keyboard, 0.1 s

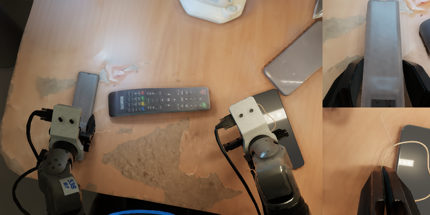R 189 849 69, -9 90 43, 89 -12 43, 2. L -151 848 90, 13 71 69, 98 0 -18, 44. Camera 861, 2 99 13, 100 -2 0

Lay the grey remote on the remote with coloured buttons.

R> r4 s1 x2 L> r6 s1 x44
